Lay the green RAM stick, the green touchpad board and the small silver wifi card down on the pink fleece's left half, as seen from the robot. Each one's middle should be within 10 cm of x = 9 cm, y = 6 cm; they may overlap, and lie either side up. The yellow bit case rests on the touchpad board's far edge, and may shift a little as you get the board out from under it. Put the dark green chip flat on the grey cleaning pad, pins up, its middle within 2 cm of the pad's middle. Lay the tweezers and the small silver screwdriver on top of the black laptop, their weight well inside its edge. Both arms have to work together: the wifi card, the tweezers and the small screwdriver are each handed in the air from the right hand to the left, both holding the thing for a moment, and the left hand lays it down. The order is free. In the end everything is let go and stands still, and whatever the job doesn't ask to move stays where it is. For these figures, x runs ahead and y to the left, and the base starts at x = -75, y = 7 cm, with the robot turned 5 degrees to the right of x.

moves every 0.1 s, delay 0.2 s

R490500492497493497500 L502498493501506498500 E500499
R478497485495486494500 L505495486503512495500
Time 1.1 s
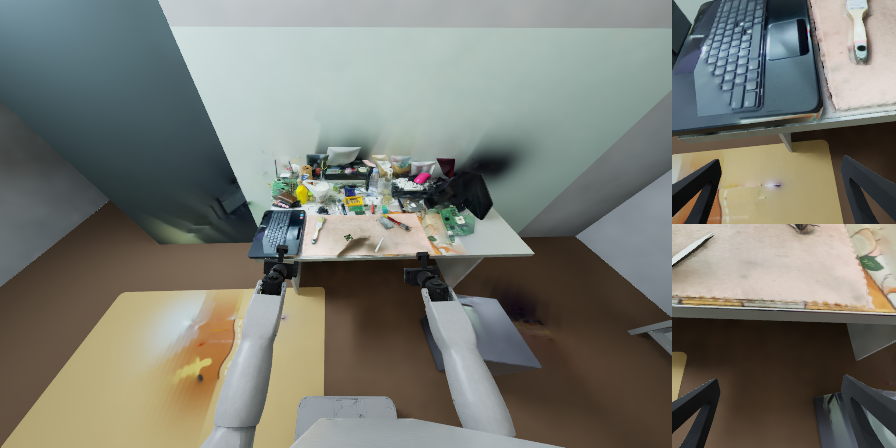C546 R588688362510562578599485500090e579654210 L442681368494559580599516495089e443654215 E500547

R475497479493482492500 L502494480504515495495
R479498478494483491500 L498497478504514496495
R479497480494483491493 L502496479504515495494
R477496480494482491493 L504495479504515495500
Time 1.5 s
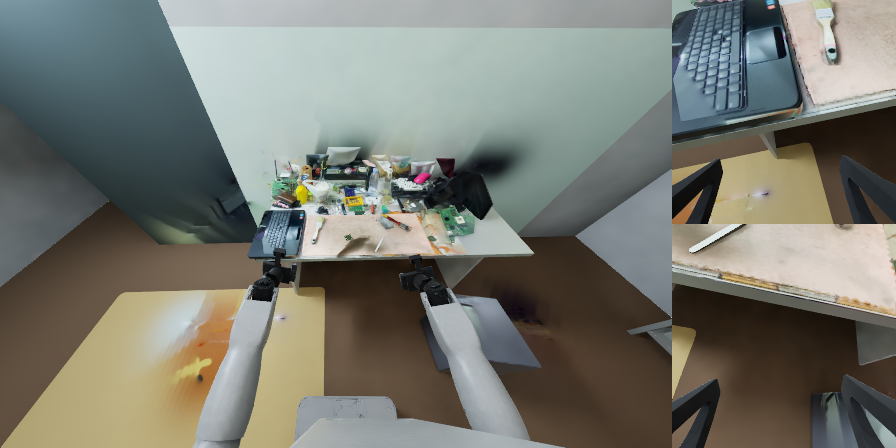C546 R578689354499569572595477523088e590652208 L443680362515555582597508477084e435652209 E500547

R477495480494482492494 L504495479504515495495
R479495481494483491500 L503495479504515495500
R479495482494483491500 L503495479504515495495
R476495482494482492500 L504495480504515495500
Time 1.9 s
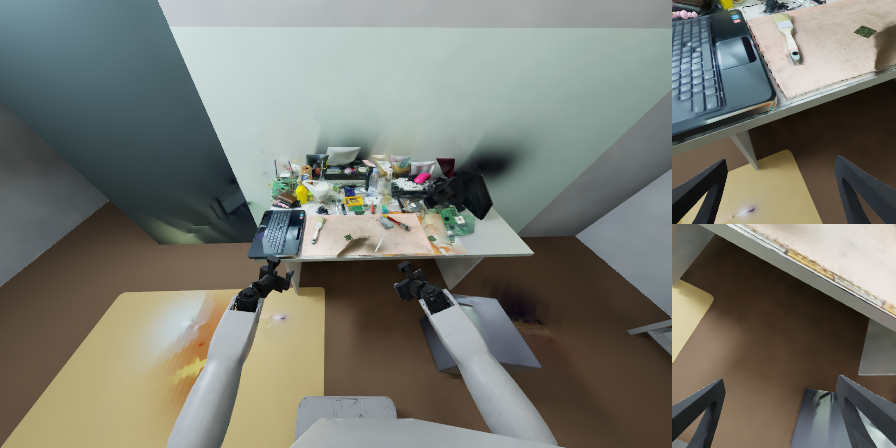C546 R570690346491576565585472545081e603648207 L444678355534549581592502460078e425650203 E500547

R478491485495482492495 L503496480503514495495
R480491485495483491495 L503496480503514495500
R479492485495483491495e525486521 L503497479504515495495
R477493484495483492500e521487522 L504497479504515495500
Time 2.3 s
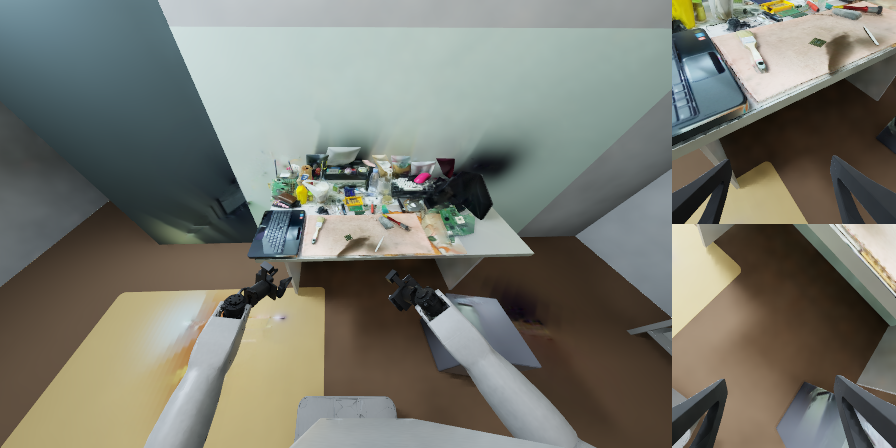C546 R560691337484583553568470567075e616642211 L445675348553540574582497442072e417646199 E500547

R476493485495483492500 L503498480503514495495
R475493484495482493500 L503497480503514495500
R479491487496483492495 L503497480504515495495
R480491488496484492495e502496522 L503497480504515495500
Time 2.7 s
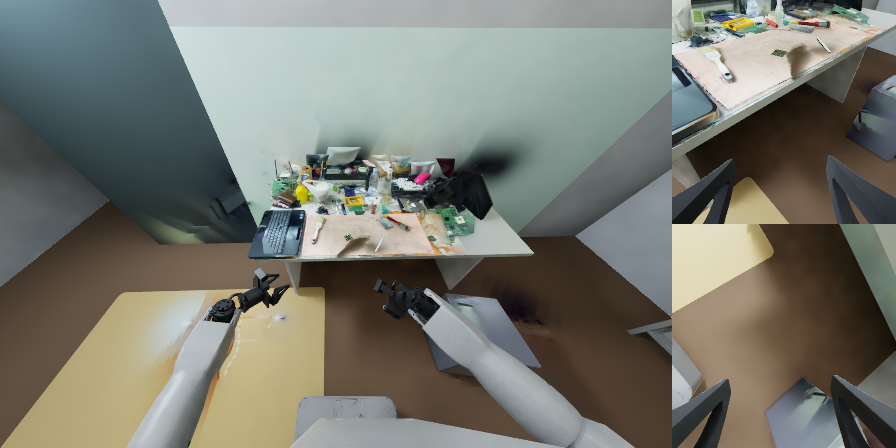C546 R549692328481590539545473585074e623637220 L447674340571532563568494427065e410643198 E500547

R475492486496484492495 L503497480503515495495
R469494481494482494500 L504496481503514495500
R472492484495482493500 L504496481504514494495
R477490490496483493500 L505496481504515494500
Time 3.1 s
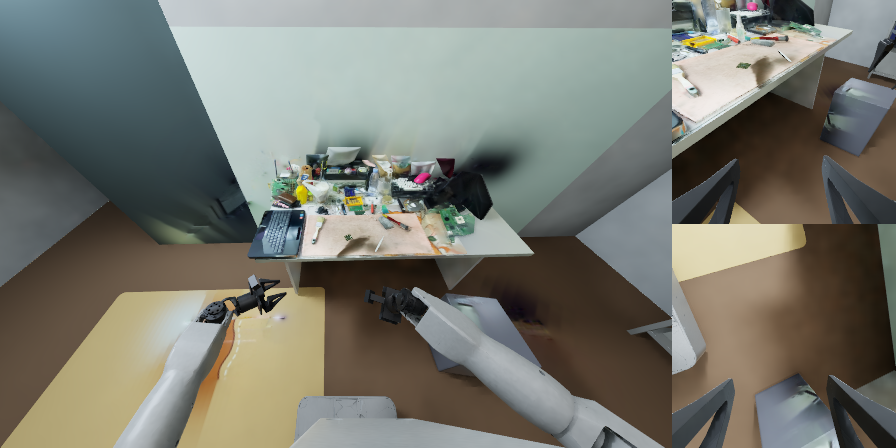C546 R540692319483595526521478595067e626634229 L447672332584523549551494414059e406641199 E500547

R477489492497483493495e492497530 L505496481504515495500
R475490489496483493495e486502526 L504494483504515495500
R470493486496483493494 L503493484504514494494
R468496480494483495500 L503495485504513495494
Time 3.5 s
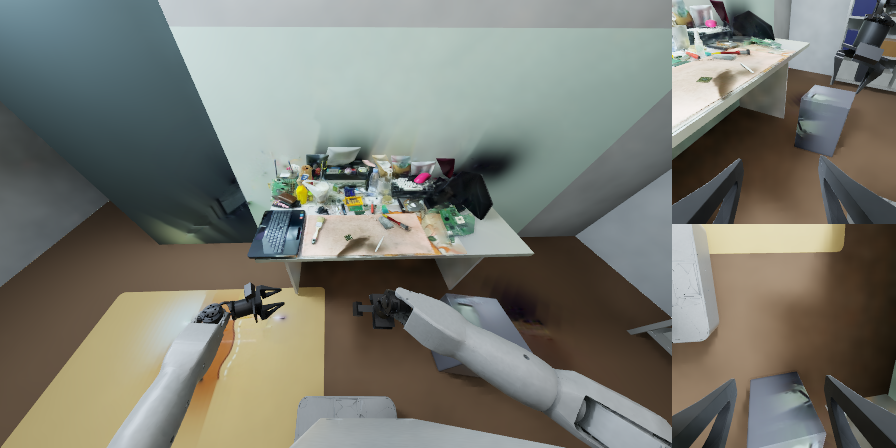C546 R534689315490598516496483599061e625632240 L449671323594513531532494405056e403639201 E500547

R479493493498489497500 L503496491503509497500
R486493500499492497500e485507508 L503497492502507497500
R488495498499492496500e484508505 L503496492502507497500
R484498491497492497500 L504497491502507497500
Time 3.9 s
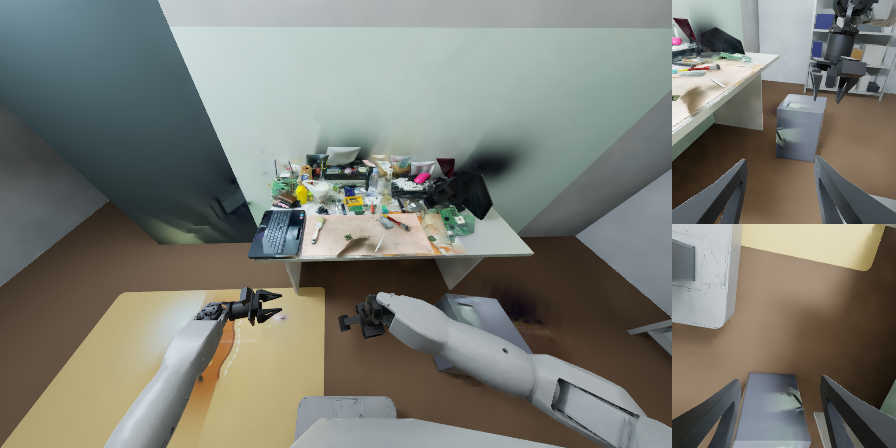C546 R526689309495600507477492597058e620633247 L449670318598505517517496402049e401639204 E500547

R482499486496493499500 L503498495502506498500e488493507
R488497495499495499500 L503497496502505499500e485491507
R491496500500495499500 L500498496502504500500
R492496500500495498500 L498496498502503500500
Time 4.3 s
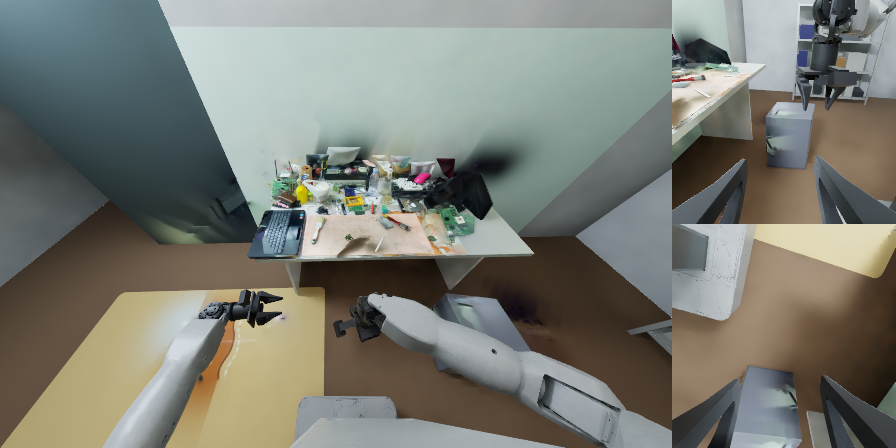C546 R520690303497600501468498595058e616634250 L451670315600502509509497400049e399638205 E500547

R492497497499495498500 L502497496501504499500e489493506
R492497497500497500500e493503503 L503498497501503499500e487491506
R492496499500498500500e494503502 L501499497501503500500
R493497497499497499500 L497498500502502500500
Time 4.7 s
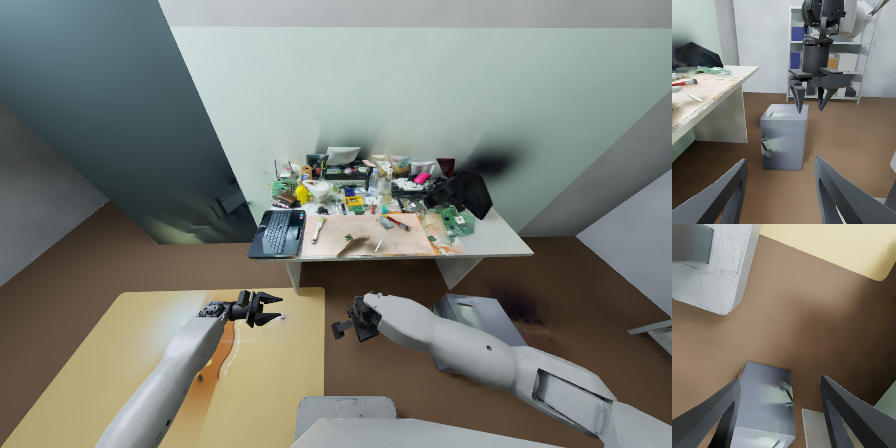C546 R519689303499600500464500593058e615634252 L452669313600500505505498400049e397636207 E500547

R493497497 L500497500
R495498499 L502498500e494496503
R497497502 L503499499e494496502
R498497502
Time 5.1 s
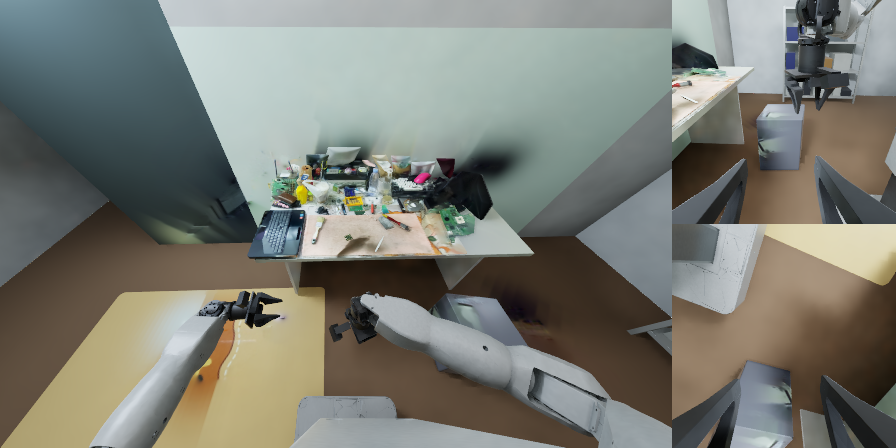C546 R518690301500600498462502592058e614635252 L450668313600499505505499400049e394634208 E500547

R498498501
R498499500
R498499499
hold
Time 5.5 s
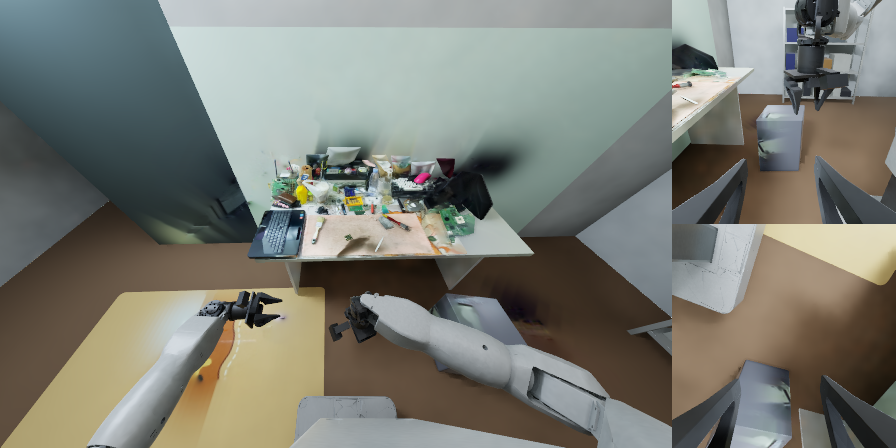C546 R518689302500600499462501592058e614635253 L450669313600500505505499400049e393634208 E500547

hold
hold
hold
hold
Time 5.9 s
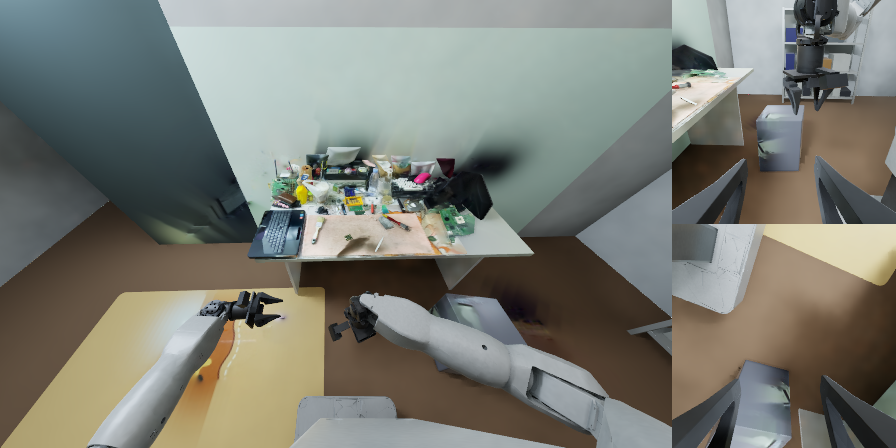C546 R518689302500600499462501592058e614635253 L451668313600500504504499400049e393634209 E500547

B505500499
B510500499
B515500500
B519500500
B520500500
B520500500
B520501500
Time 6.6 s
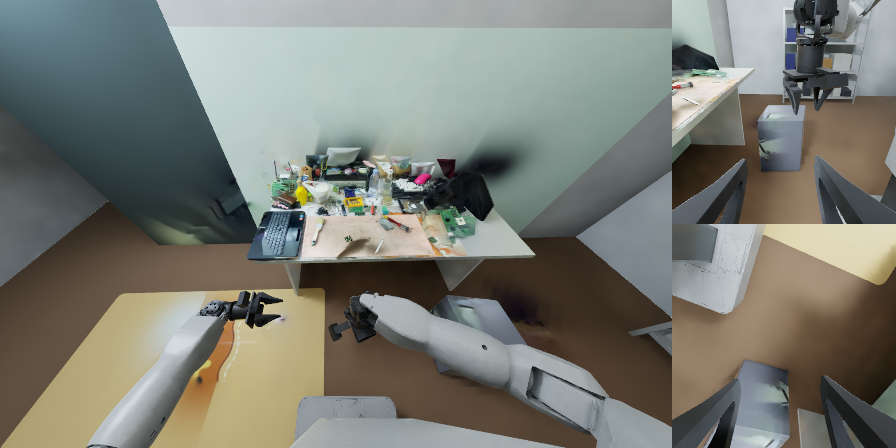C547 R518691298500600499461501592058e614637250 L451671309600500505505499400049e395636203 E500547

B520501500
B520501500
B520501500
B520501500
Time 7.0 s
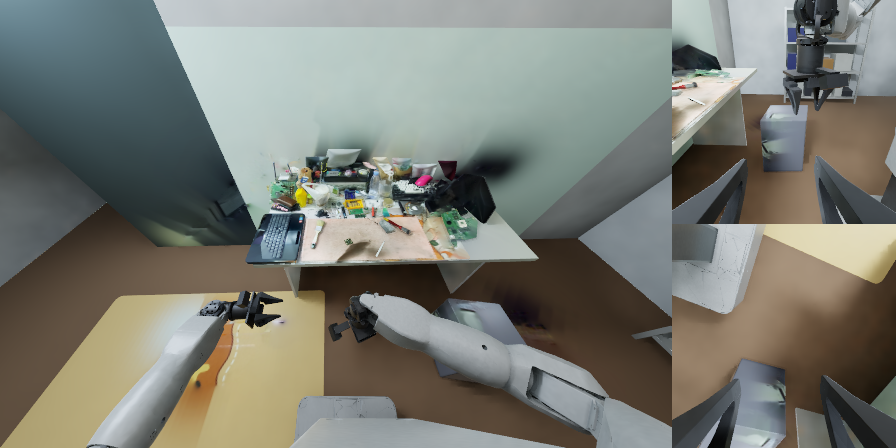C546 R521689301500600499461501592058e617635253 L453668312600500505505499400049e397634206 E500547

B520501500
B520501500
B520501500
B520501500
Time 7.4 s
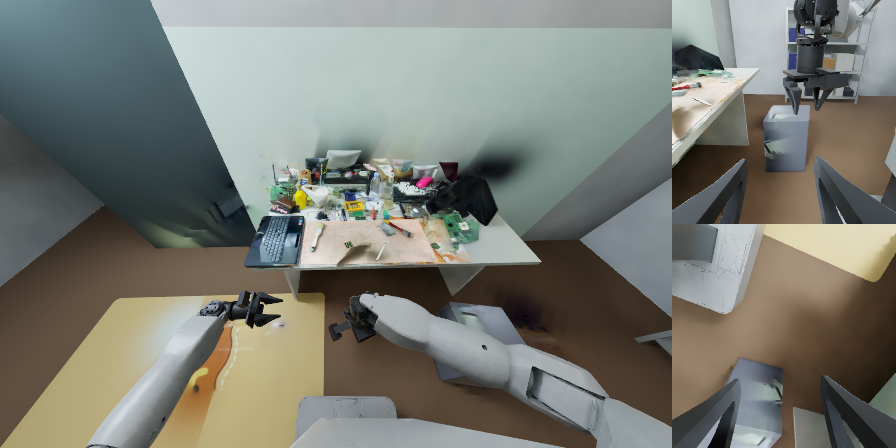C546 R522688301500600499461501592058e618634253 L455668311600500505505499400049e398633206 E500547

B520501500
B520501500
B520501500
B520501500
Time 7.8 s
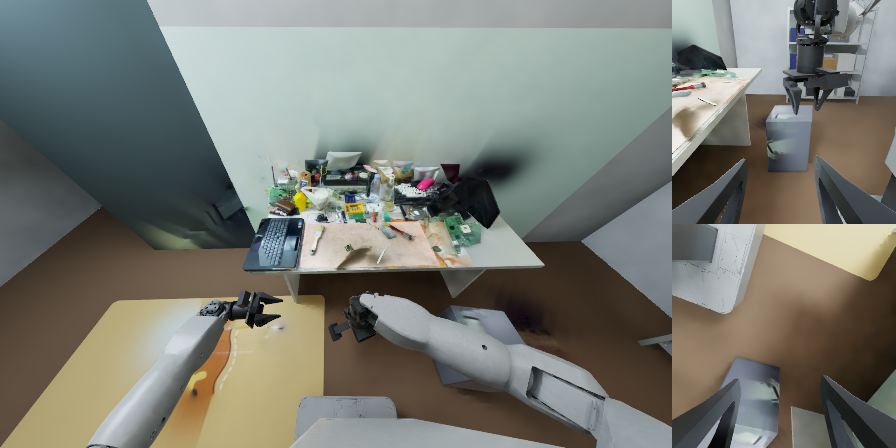C547 R522690300500600499459501591058e619635254 L455669310600500506506499400049e400635204 E500547

B520501500
B520502500
B520502500
B520502500
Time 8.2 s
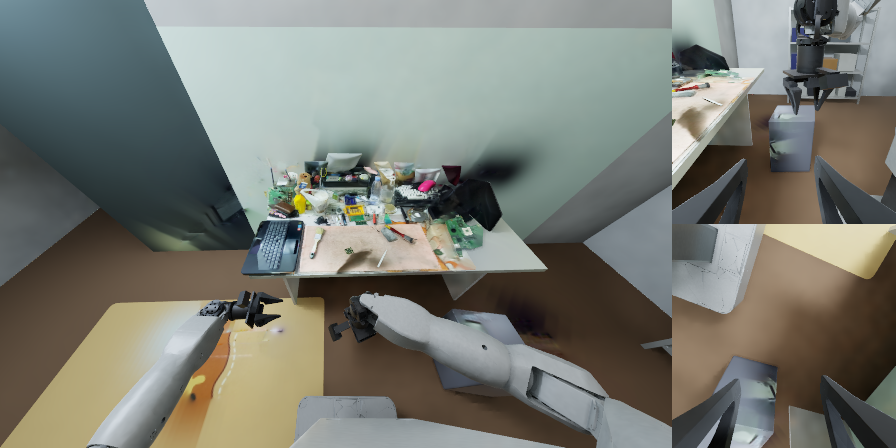C546 R521688303500600499461501592058e617633255 L454667313600500505505499400049e397633208 E500547

B520502500
B520501500
B520501500
B520501500
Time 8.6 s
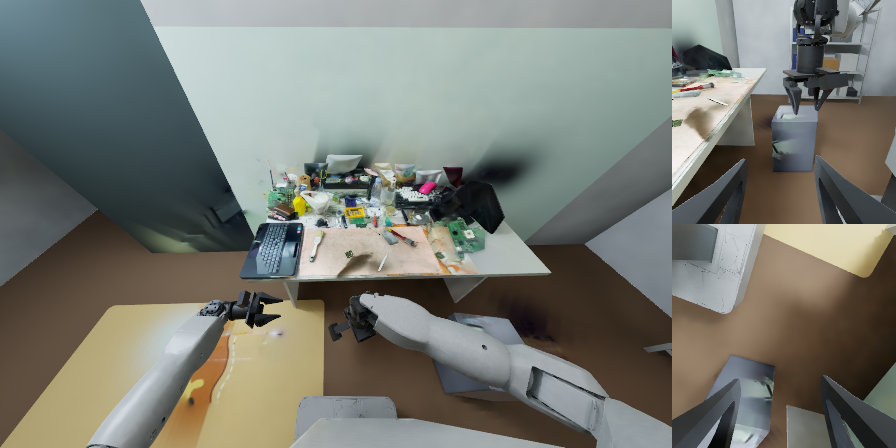C547 R519690301500600499461501592058e616636253 L452670312600500505505499400049e396635206 E500547

B520501500
B520501500
B521502500
B521502500
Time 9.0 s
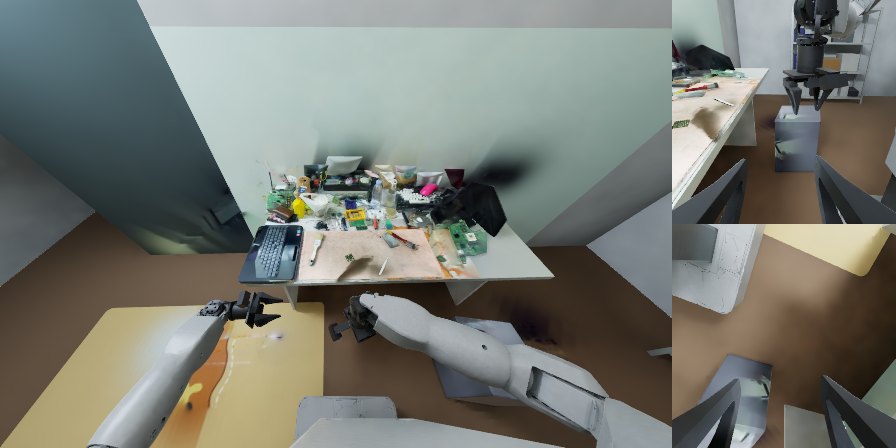C546 R518688300500600499460501592058e614633252 L451667310600500506506499400049e395632205 E500547

B521502500
B520502500
B520501500
B520501500
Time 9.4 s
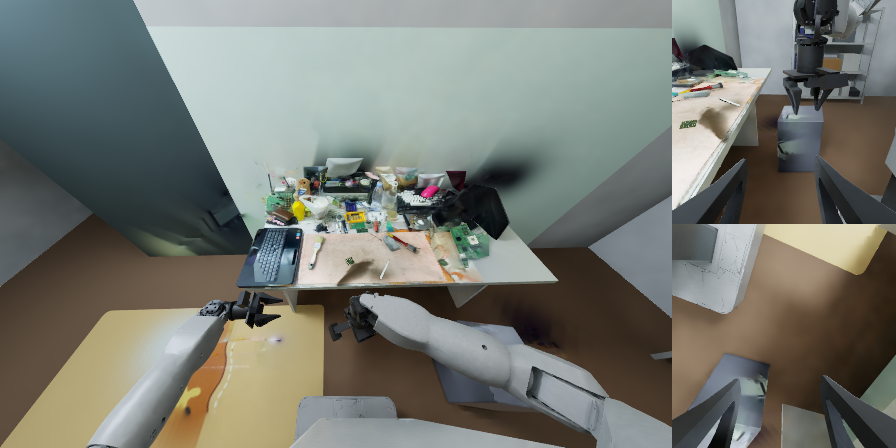C547 R519687302500600499461501592058e615633253 L451667312600500505505499400049e395632206 E500547

B520501500
B520501500
B520501500
B520502500
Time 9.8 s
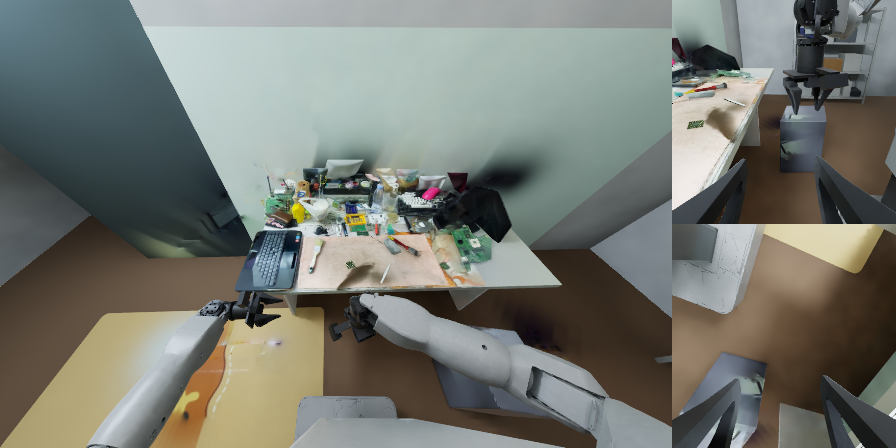C547 R520688299500600499461501592058e616633251 L453667310600500505505499400049e396633205 E500547

B520502500
B520502500
B520502500
B520501500
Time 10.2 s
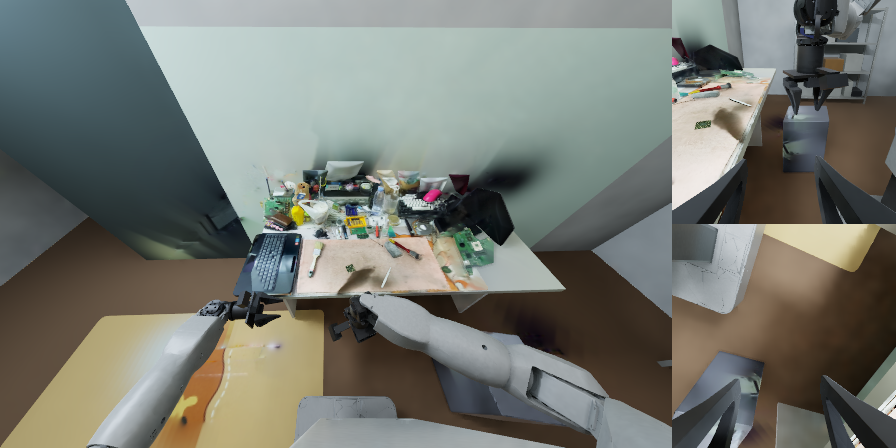C546 R516688300500600499459501591058e613633254 L449667310600500507507499400049e394632203 E500547

B520501500
B520501500
B520501500
B520501500
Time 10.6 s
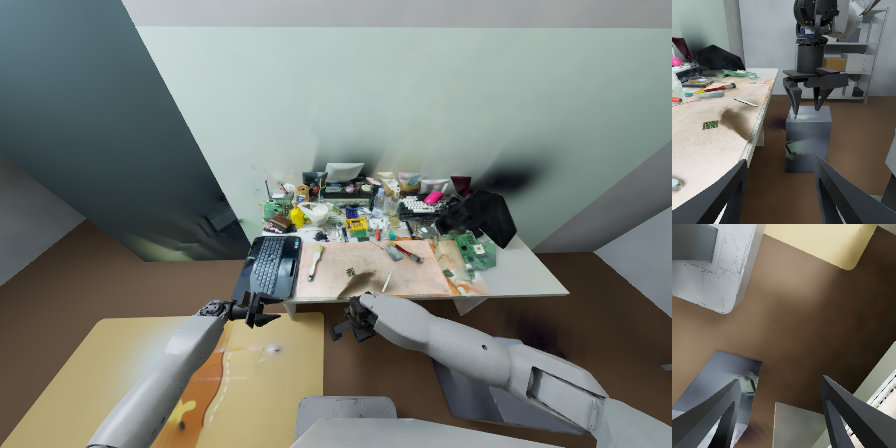C546 R518684299500600499460501592058e614629252 L450663309600500506506499400049e395629203 E500547

B520502500
B520502500
B520502500
B520501500
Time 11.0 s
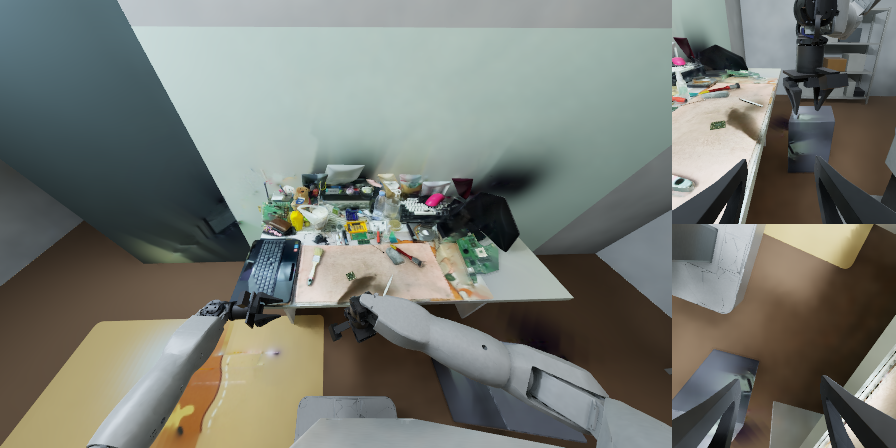C547 R519690300500600499461501592058e616636252 L452670311600500505505499400049e396635206 E500547

B520501500
B520501500
B520501500
B520501500
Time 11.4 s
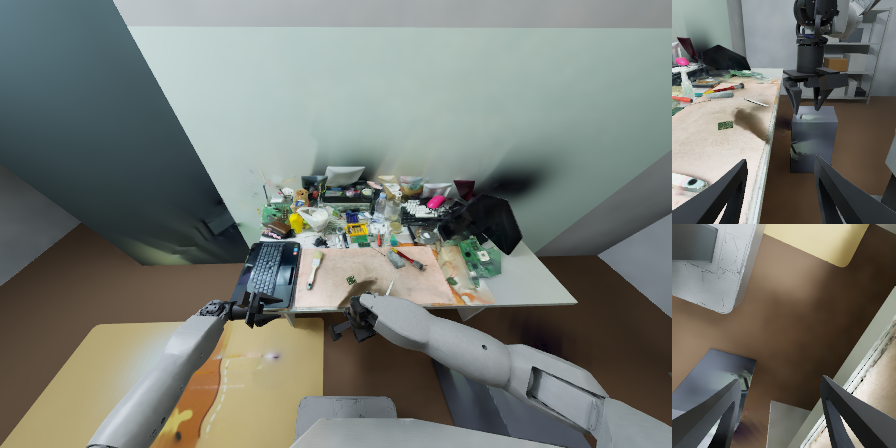C546 R520688299500600499461501592058e616633250 L453667310600500505505499400049e396632204 E500547

B520502500
B521502500
B521502500
B521502500
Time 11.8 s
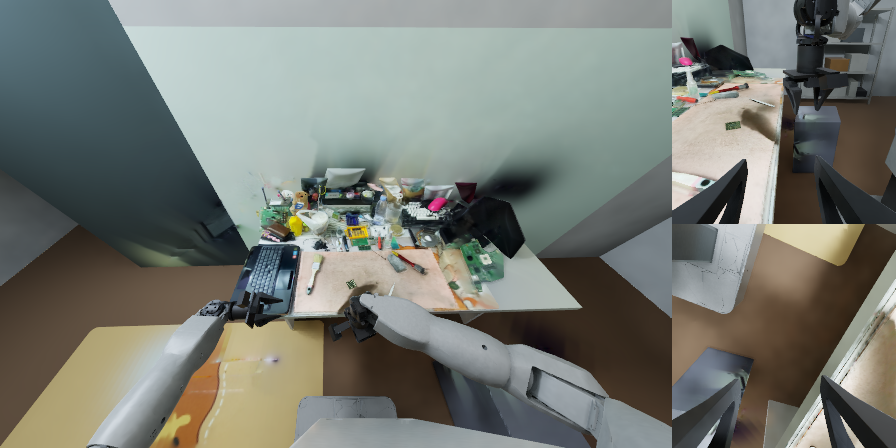C546 R521690301500600499460501592058e618635253 L454669311600500505505499400049e398634206 E500547

B520501500
B520501500
B520501500
B520501500
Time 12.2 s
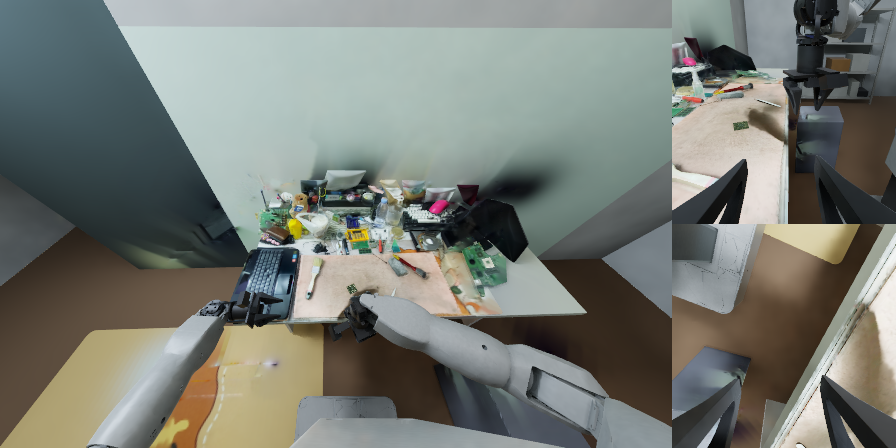C547 R520688300500600499461501592058e616634252 L452668311600500505505499400049e396633205 E500547

B520501500
B520502500
B520502500
B520502500
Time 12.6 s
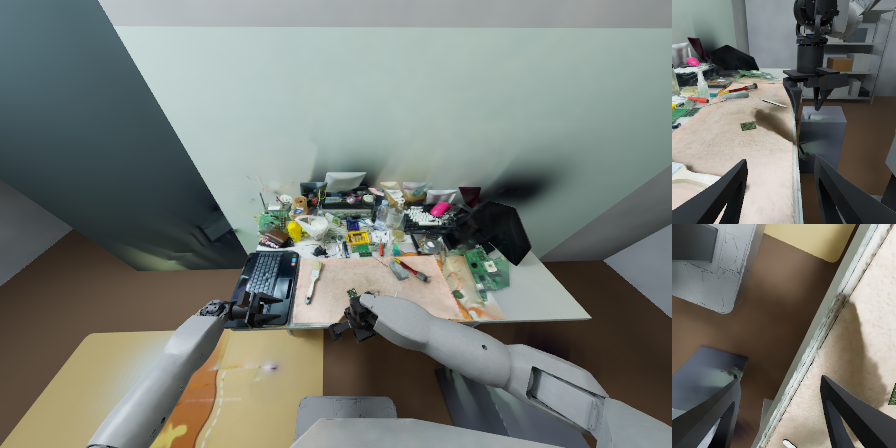C546 R519688301500600499460501592058e615634253 L452668312600500505505499400049e396633206 E500547

B520502500
B520501500
B520501500
B520501500
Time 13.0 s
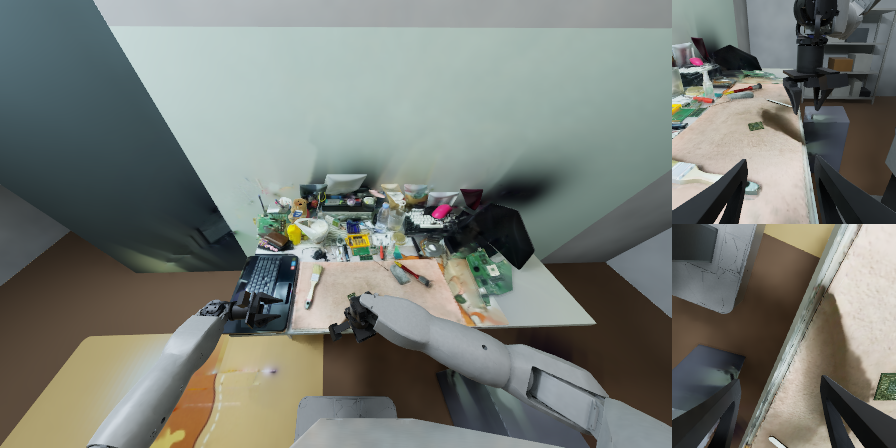C546 R521689299500600499461501592058e617634251 L453668310600500505505499400049e397633204 E500547

B520501500
B520501500
B520502500
B520502500
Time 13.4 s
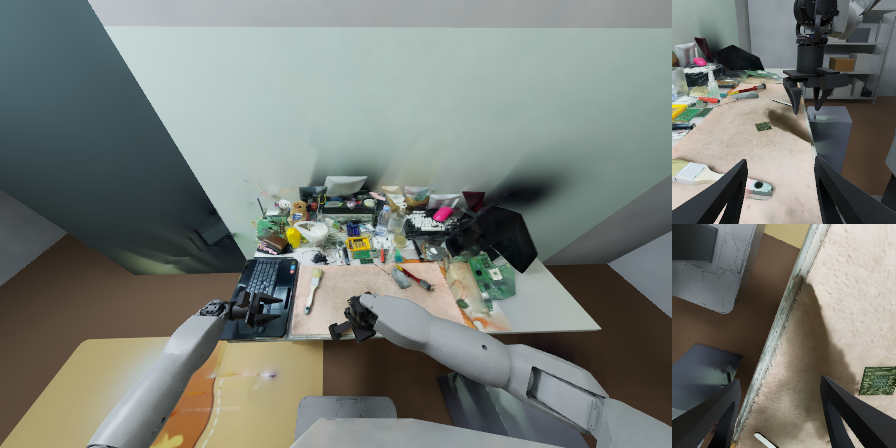C546 R523691301500600499461501592058e619637253 L456671312600500505505499400049e400636206 E500547

B520502500
B520501500
B520501500
B520501500
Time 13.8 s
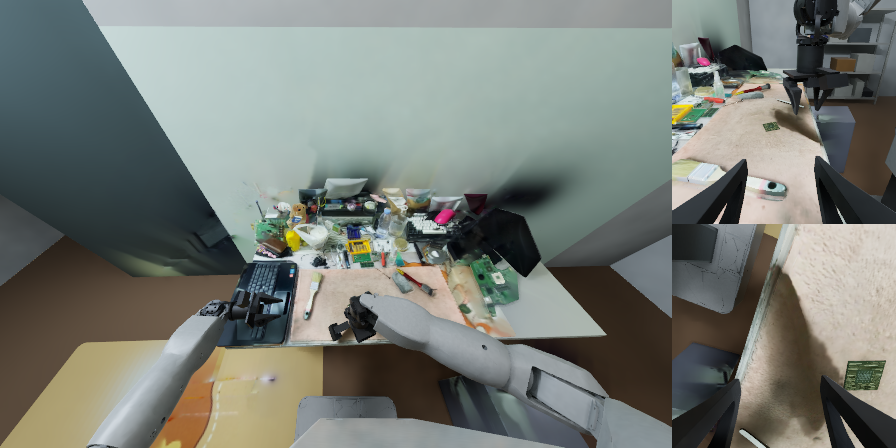C547 R521692299500600499460501592058e617637251 L453671310600500505505499400049e398636204 E500547

B520501500
B520501500
B520502500
B520502500
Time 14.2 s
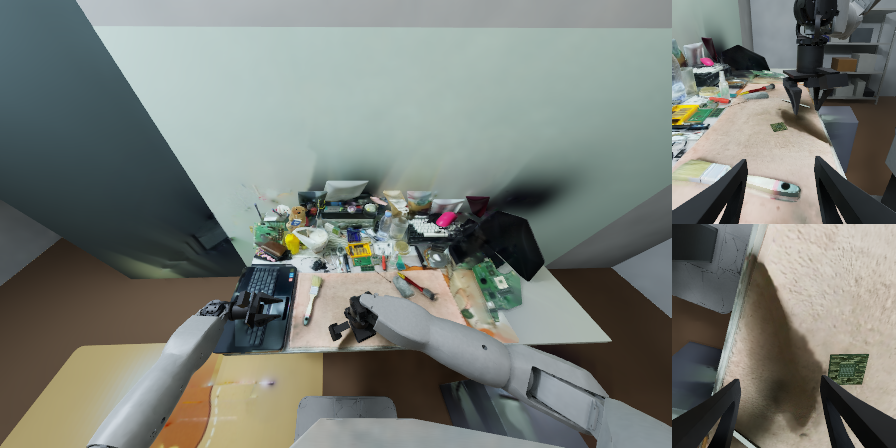C546 R519689302500600499462501592058e614634252 L452668313600500504504499400049e394633209 E500547

B521502500
B521502500
B521501500
B520501500
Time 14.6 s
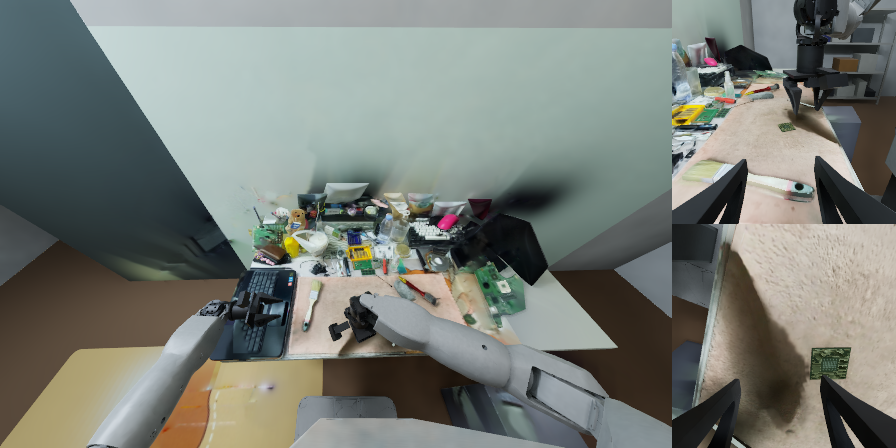C546 R519689299500600499462501593058e614634249 L452668310600500503503499400049e394633206 E500547

B520501500
B520501500
B520501500
B520502500
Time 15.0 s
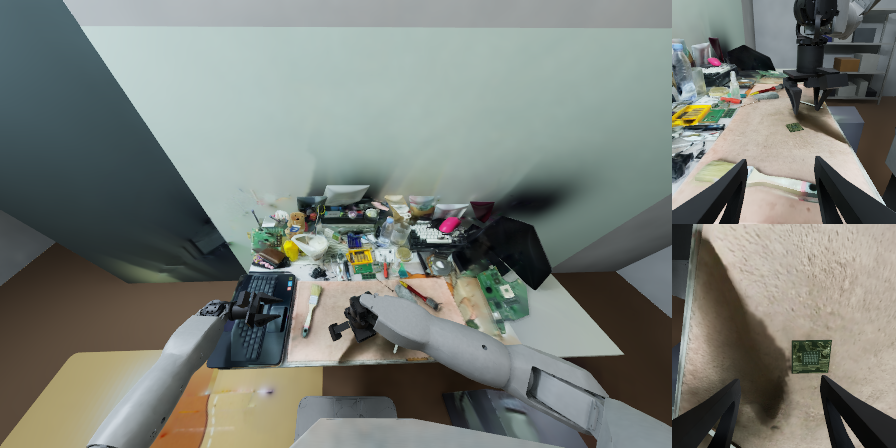C546 R522689302500600499460501592058e618635254 L455669312600500505505499400049e399634207 E500547

B520502500
B515502500
B510501500
B506501500
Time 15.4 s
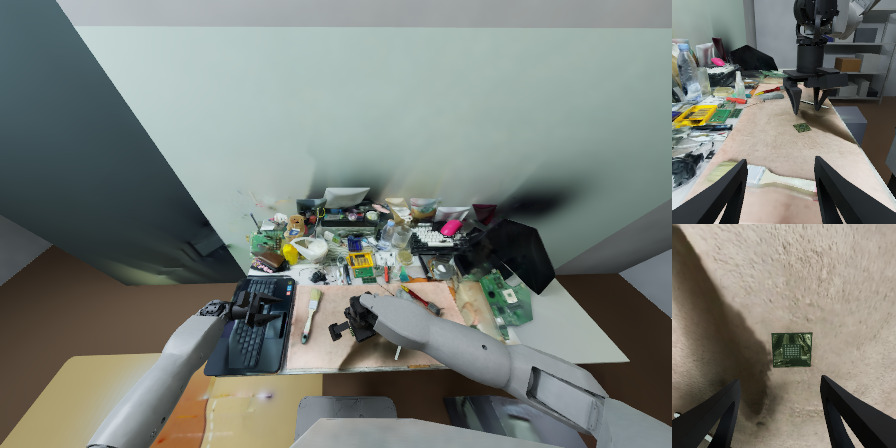C546 R518688301500600499461501592058e614633252 L451667312600500505505499400049e394632206 E500547

hold
hold
hold
hold
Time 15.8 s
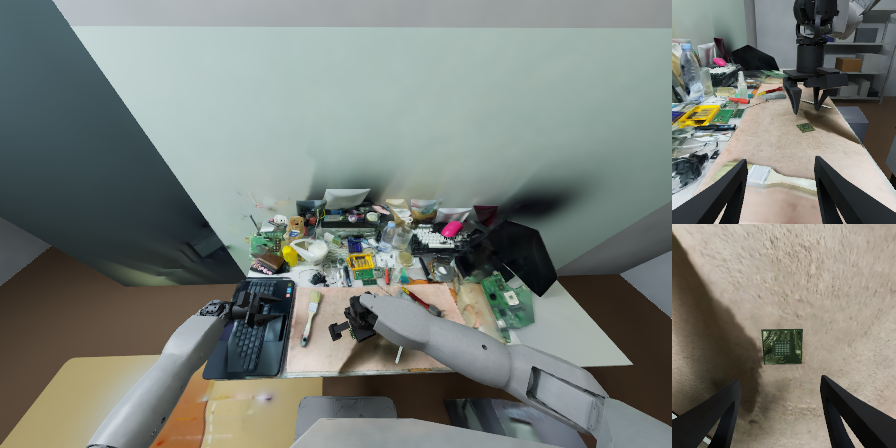C547 R517689298500600499461501592058e613634249 L450668308600500505505499400049e393633203 E500547

R499503500
R498506500
R498506499
R498507500
R498508499
R498508498500499500500
R498508497
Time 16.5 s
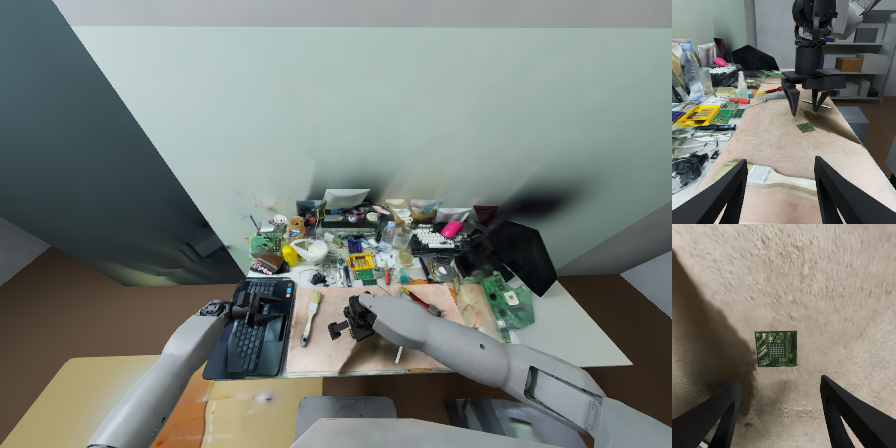C547 R516690299500600500461500592058e612635249 L450668308600500505505499400049e393633203 E500547

R498508498
R498507499
R498507498
R498508498500499500500
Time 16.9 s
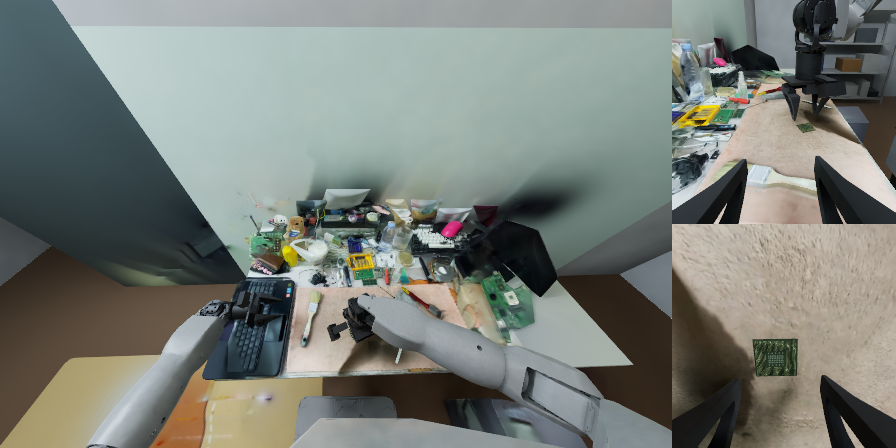C547 R516692298500600500461500592058e611635248 L450668308600500505505499400049e393633203 E500547

R498508498
R498508498
R499508499
R499507499
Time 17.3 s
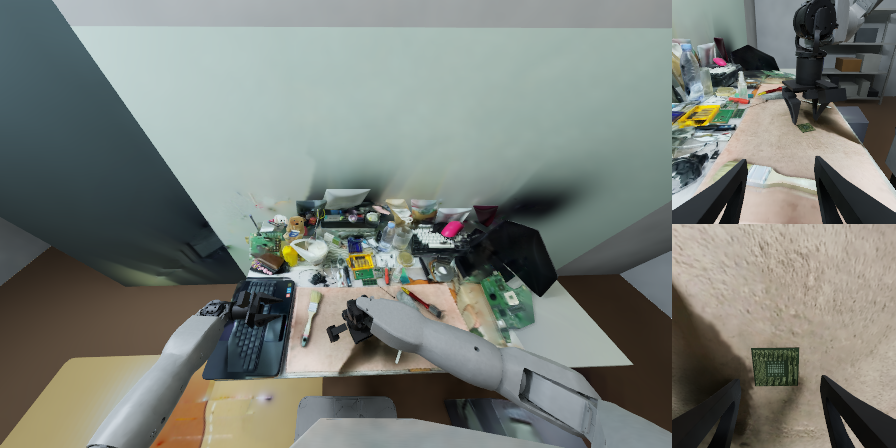C547 R515695298500600500460500592058e611636248 L450668308600500505505499400049e393633203 E500547

R500507499
R500507499
R500506499
R500506498
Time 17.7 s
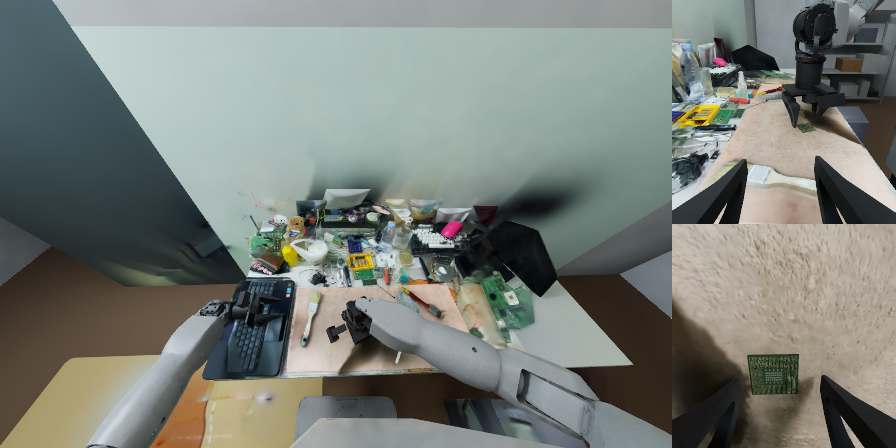C547 R515697298500600501460500592058e610637247 L450668308600500505505499400049e393633203 E500547

R499506499
R499506499
R499506499
R500505498e498504493
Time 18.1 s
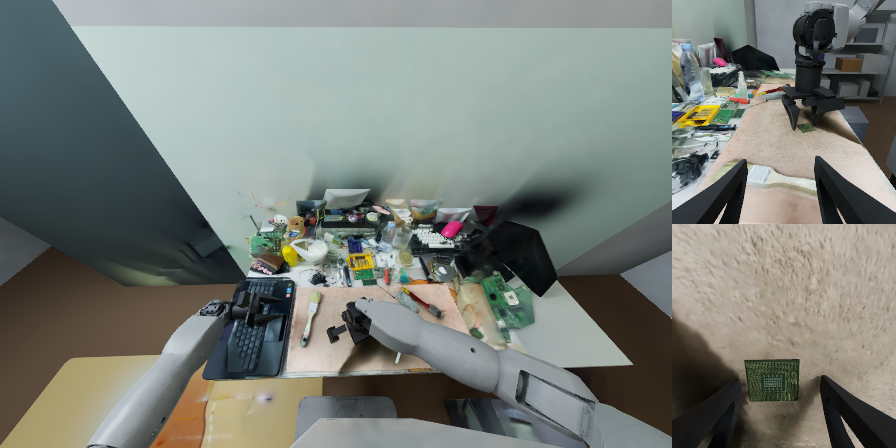C547 R515699298500600501460500592058e609637246 L450668308600500505505499400049e393633203 E500547

R500506498e497505492
R500500500
R500500500
hold
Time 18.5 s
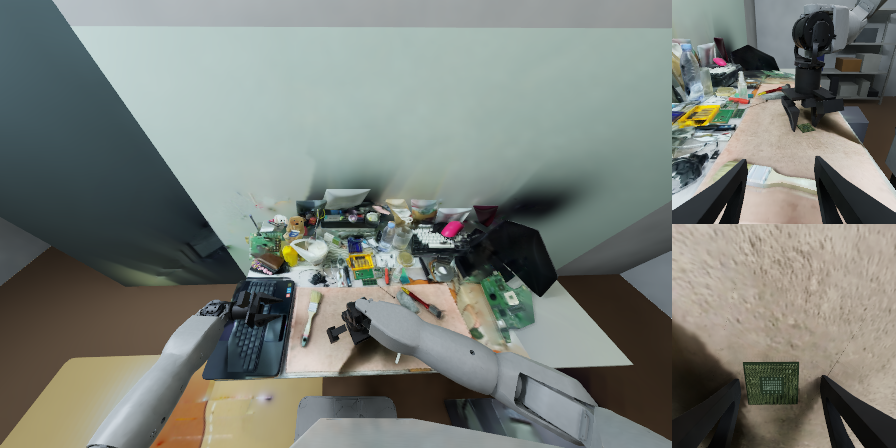C547 R515699298500600500460500592058e609638245 L450668308600500505505499400049e393633203 E500547

hold
R500500499
R500498499
R500498498
R501499496
R502501495
R502501496
R501500497500500500467
R501500498500500500467
R501501499500500500480
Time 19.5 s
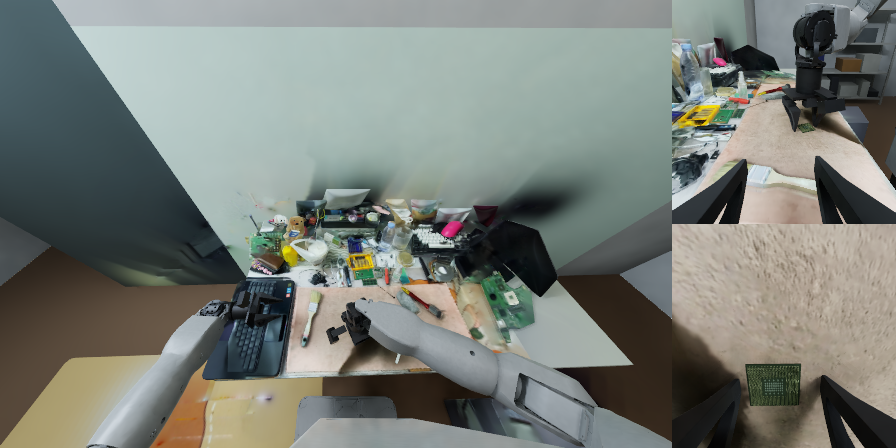C547 R515699297500600500459500591041e609638245 L450668308600500505505499400049e393633203 E500547

R501500500501500500490
R501500500501501500490
R501500500500500500490
R501493499
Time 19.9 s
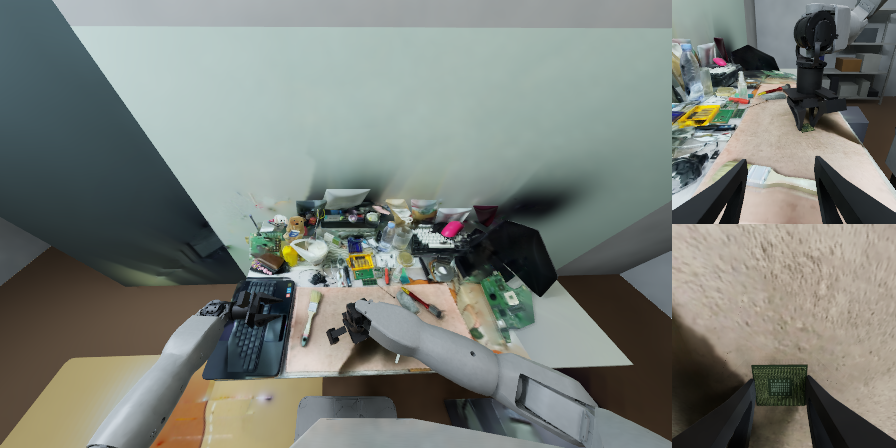C547 R515699297500600500460500591036e609638245 L450668308600500505505499400049e393633203 E500547

R501486500
R509472505500497500490
R517463510501493500490
R528472518502488500490
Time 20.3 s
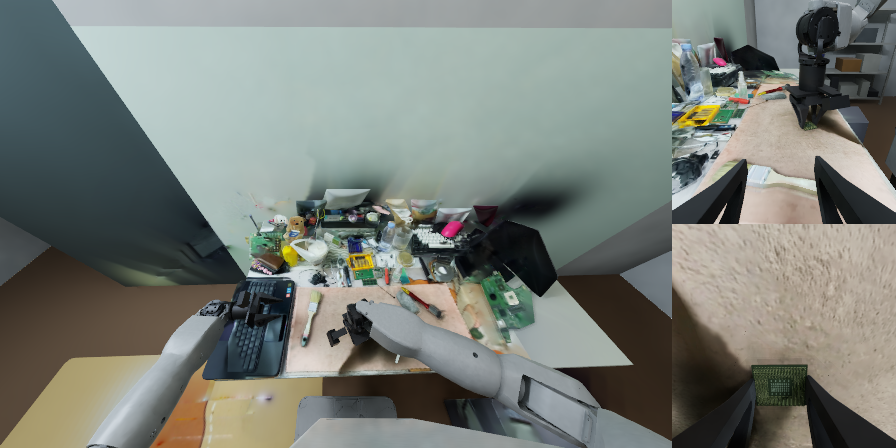C547 R516694295500600498457502590036e613635246 L450668308600500505505499400049e393633203 E500547

R535487523501486500490
R533498517500488499490
R534500514500488499490e529475509
R534499515500486500490e530472510
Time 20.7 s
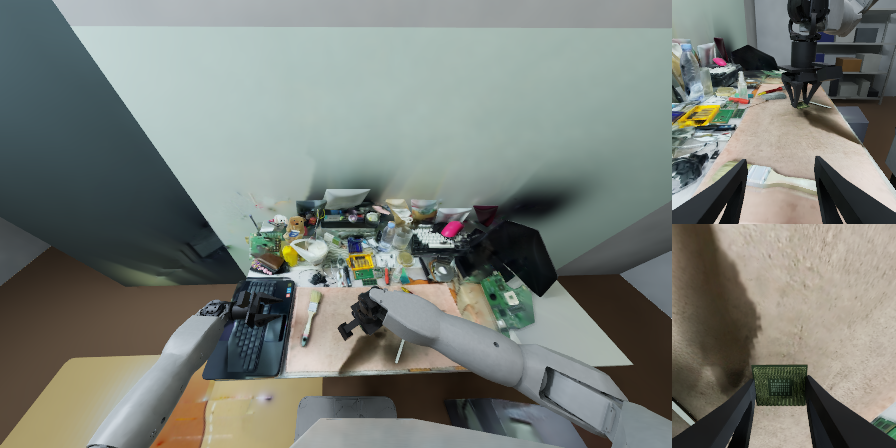C547 R527687303499600500441499581036e622628249 L450668308600500505505499400049e393633203 E500547

R534496517500488499490
R536493526503489499490
R534496519501487500490
R530498514499488500490
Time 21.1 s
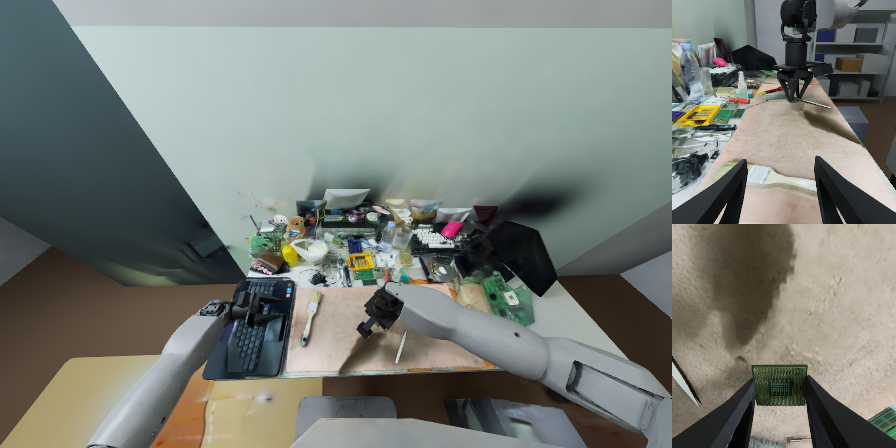C547 R539687308500600501429500570036e630621250 L450668308600500505505499400049e393633203 E500547

R532498516500488499490
R535498518500486499490
R532497517500488500490e518478503
R534497518500488500490
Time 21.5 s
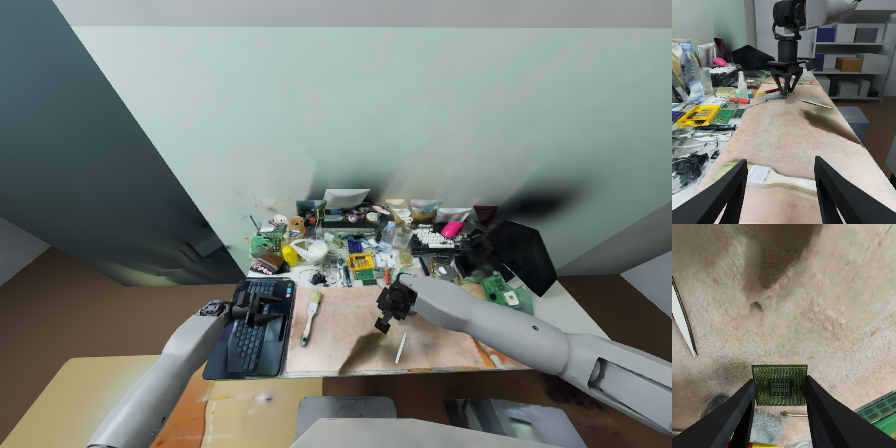C547 R549687312499600499416500554036e637615250 L450668308600500505505499400049e393633203 E500547

R535496519501487499490
R532497517501488499490
R527504514500490499490
R522509511500492500490
